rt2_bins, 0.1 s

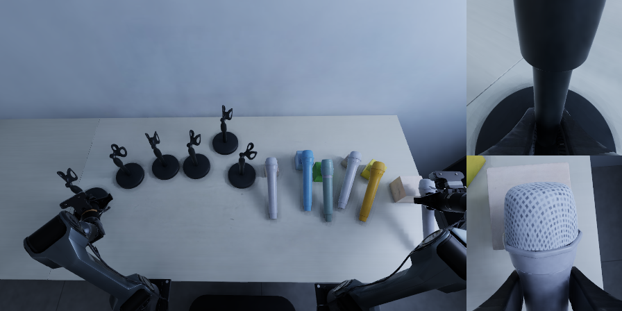R 307 -626 115, 36 -3 -93, -4 -100 2, 37. L 323 590 40, 70 51 -51, 59 -81 0, 16. Camera 4 1 967, 48 4 -87, 2 -100 -3

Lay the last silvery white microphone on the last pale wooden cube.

0 127 129 125 129 127 129 255 128 128 128 128 127 128 173
